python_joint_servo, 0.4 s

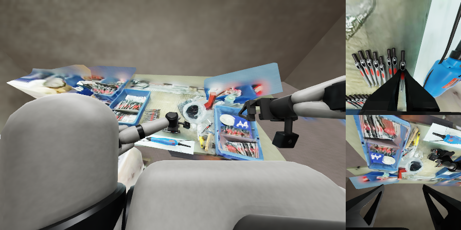R joints 49 77 110 -142 18 -67 -87, 320 -244 358, 56 3 -83, -1 100 2, 89. L joints -27 28 -58 -104 -49 51 -79, 459 56 31, 0 0 -100, -99 11 0, 10. Torso joints 640. Base. Camera 63 60 621, 69 0 -72, 0 -100 0
right.servo_j([0.862, 1.339, 1.923, -2.483, 0.319, -1.176, -1.517])
right.gripper.move(0.089)
left.servo_j([-0.468, 0.493, -1.020, -1.814, -0.849, 0.887, -1.387])
left.gripper.move(0.010)
torso.move(0.640)
base.move(0.000, 0.000, 0.000)

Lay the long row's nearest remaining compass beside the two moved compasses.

left.servo_j([-0.468, 0.493, -1.020, -1.810, -0.849, 0.893, -1.383])
left.gripper.move(0.003)
